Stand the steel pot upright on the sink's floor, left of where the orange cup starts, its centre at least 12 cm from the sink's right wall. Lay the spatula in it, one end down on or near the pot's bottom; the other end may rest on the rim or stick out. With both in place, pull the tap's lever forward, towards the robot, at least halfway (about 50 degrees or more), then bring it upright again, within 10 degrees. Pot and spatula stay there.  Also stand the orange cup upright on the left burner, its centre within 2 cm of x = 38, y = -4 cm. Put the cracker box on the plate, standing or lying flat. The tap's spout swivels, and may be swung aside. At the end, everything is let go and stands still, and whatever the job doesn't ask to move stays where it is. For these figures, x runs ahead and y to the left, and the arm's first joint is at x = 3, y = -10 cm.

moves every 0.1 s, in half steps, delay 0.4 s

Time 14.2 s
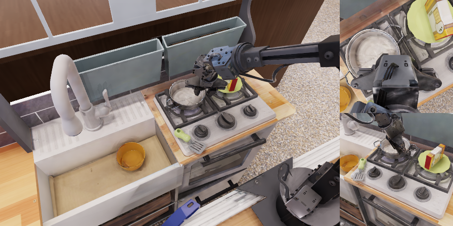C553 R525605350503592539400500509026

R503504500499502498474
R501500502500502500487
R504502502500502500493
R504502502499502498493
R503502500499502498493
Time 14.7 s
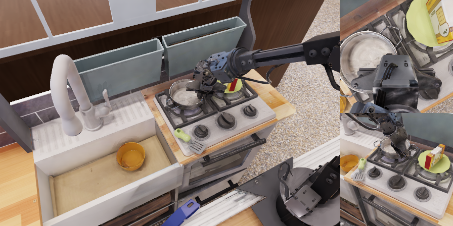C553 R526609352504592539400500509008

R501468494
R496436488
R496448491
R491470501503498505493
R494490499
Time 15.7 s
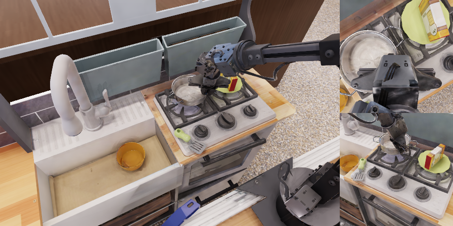C553 R527604351506593537401502511008

hold
hold
hold
R478502479500494500493
R455504461500488500493
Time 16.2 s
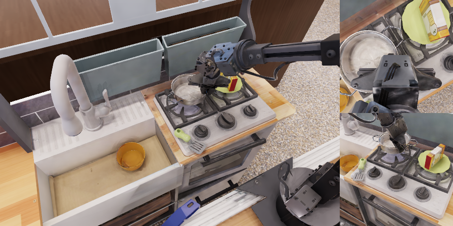C553 R527603351505593537401502511008

R445508446500482500493
R447510445499482498493
R449512448500482497493
R447512449500482497493
R449516448499484498493
R448518446499484498493
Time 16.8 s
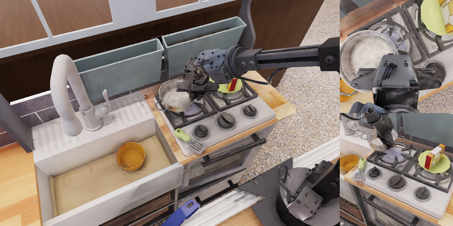C553 R517603344500592538400499502008

R468516464499490496493
R465518468499490496493
R453522464500490497493
R444526459502490499493
R462520470500492497493
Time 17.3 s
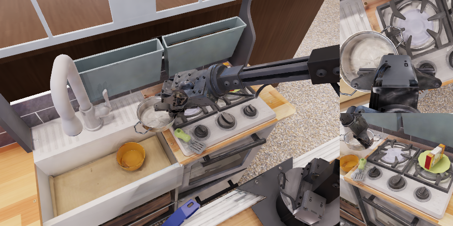C553 R503605331495592538401500487008

R463522475500492497493
R452528470499494498493
R443532464500492500493
R462526473500494497493
R462526478500494497493
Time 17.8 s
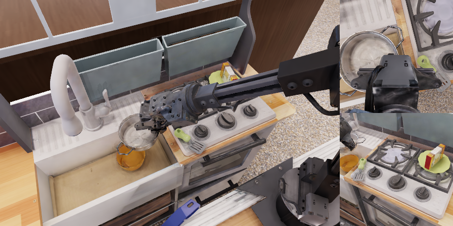C553 R494609324493592538402500481008

R453534474
R442538470502496499493
R464530476500494497493
R463528479
R453534479502498499493
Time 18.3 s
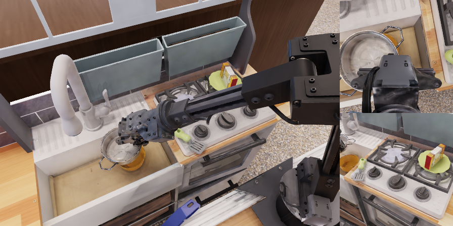C553 R481615317491592537403499478008

R443540474502496499493
R464532476
R465530478
R457538477500498500493
R447540476
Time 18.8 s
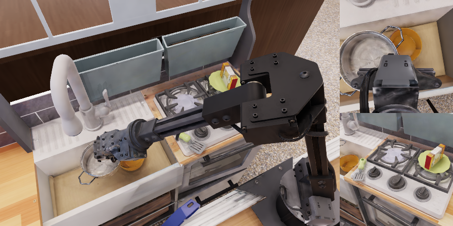C553 R470621312490592537403500474008

R468536479
R485538489
R496542498
R496540498
R498536501500500497493
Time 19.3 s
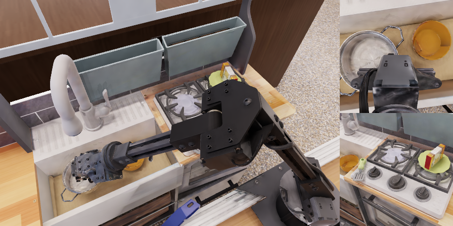C553 R459630305489592538405501469008

R496528501
R494522499
R494520499
R496520501
R496520501
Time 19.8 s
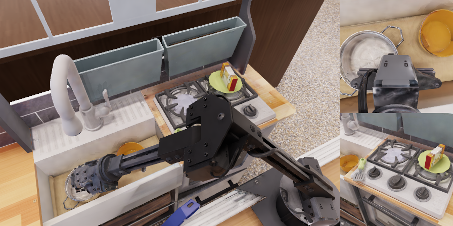C553 R459637304492593537404504472008

R496520501
R497514500
R497508500
R501508502
R501510502
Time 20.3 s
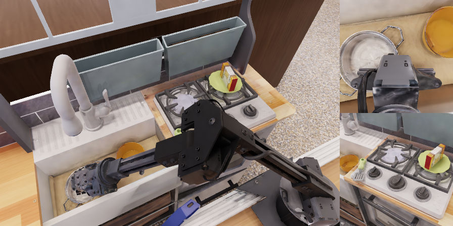C553 R458640304492592537404503471008

R500508500
R502510499
R502508499
R503506500
R502506499
R503504500
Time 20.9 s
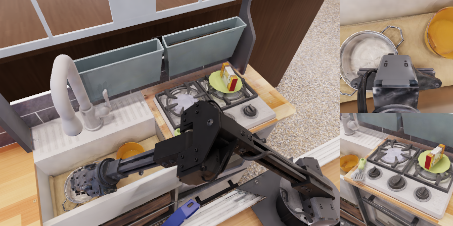C553 R457640304490592538404502471008

R503504500
hold
R500502500500500500514
R500502500500500500514
R501502502500500500511
R497492500
R496492501
R497496500
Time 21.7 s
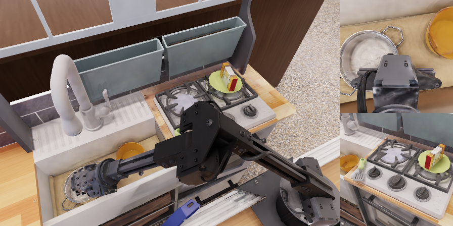C553 R457642304491592537404502471019

hold
R501482494
R502468489
R503456483
R509454481
R528464498497506500500
R541472513494512502500
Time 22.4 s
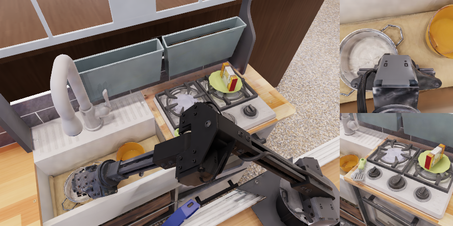C553 R457641304489592537404501471020

R555488530489520505500
R560496544487526509500
R555500544490524507500
R554500543493522507505
R555502540491522509505
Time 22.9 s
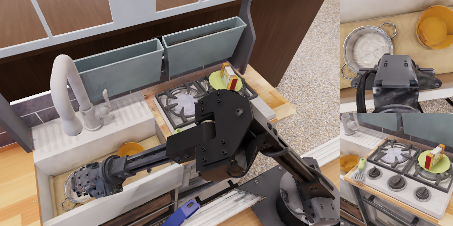C553 R462632302488593535403497474020

R554502538491520509500
R535500529493516505500
R528500522495512503500
R527500520496512505500
R527502518496510505500
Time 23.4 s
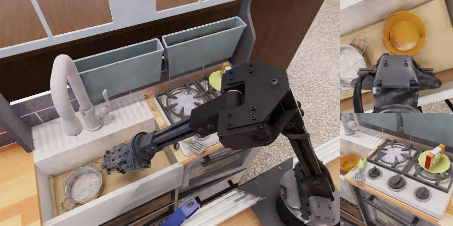C553 R474633310487594531401490491024

R525500522498510504500
R521500517497510502500
R516500513497508502500
R516500513497506502500
R518500512497506502500
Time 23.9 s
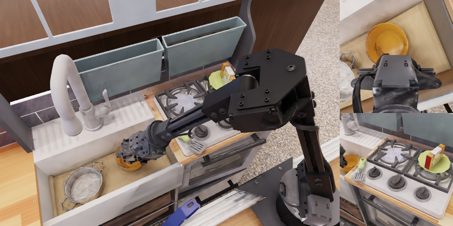C553 R481633316486595528401485502024

R516500513500508503500
R512500511
R507500507
R505500504
R504500502
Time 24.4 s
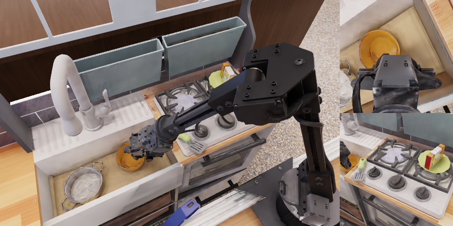C553 R485633318485595527402483507024

R503498505
R504498502
R502500503
hold
hold
R498516504498500501507
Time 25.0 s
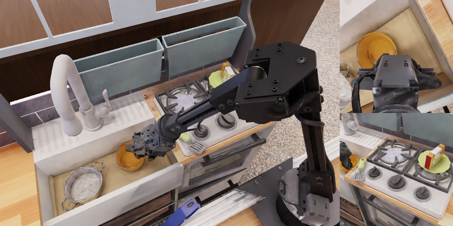C553 R485633319485595528402482508024

R496532508498500501507
R495542511
R495548511
R491534509
R496522505
R497508502500500500469
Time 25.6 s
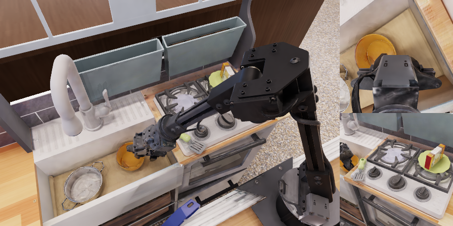C553 R486636319485595527402482508030

R497504502500500500469
R497502502500500500482
R498502501500502500494
R500504500500502500494
R500504500499500498494
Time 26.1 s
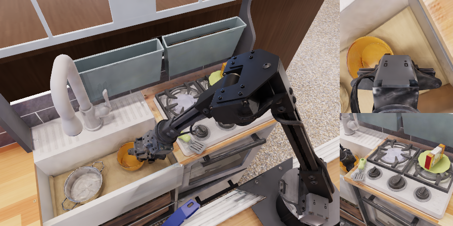C553 R485642320485595527402482508013

R503462500
R507420503
R502434503
R498470504
R506498498
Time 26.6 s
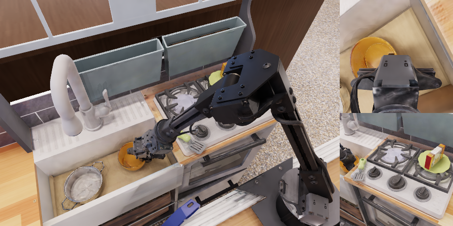C553 R485641321485595526402483507007

R505500497
R505500497
R506500498
R503502498
hold
hold
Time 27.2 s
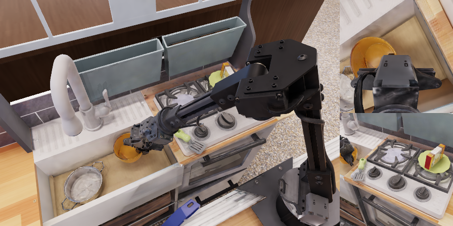C553 R483631322483595527402480507007

hold
R510474500500496500494
R520448501500492500494
R528416505502490503494
R531400510502488503494
R542398522502484503494
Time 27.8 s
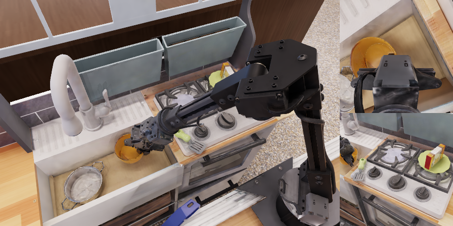C553 R485632321485595526402483506007

R550402533501482504494
R553434548501486504494
R549464556502488503494
R549478559501486502494
R532488536501494502494
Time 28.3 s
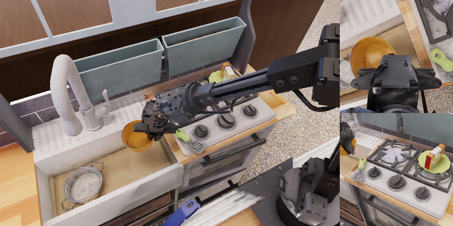C553 R495610324481596523402483491006

R532492541501496502494
R537498550501488502494
R548498564501488502494
R533498543
R529498541500496500494
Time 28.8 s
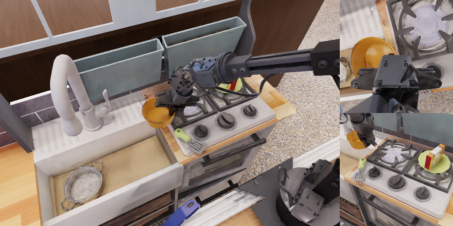C553 R504605334477595520404482478006

R533500550501488502494
R537500557501490502494
R534500545500494500494
R520510532
R513518525501496502494
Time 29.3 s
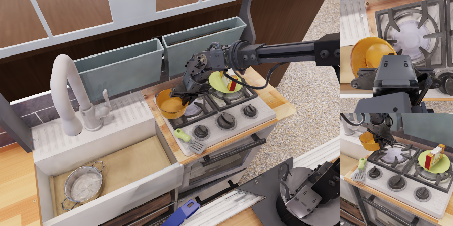C553 R513605345475595517407481467006

R512520521
R511514519503498500494
R507510520
R505508518
R504508517503500500494
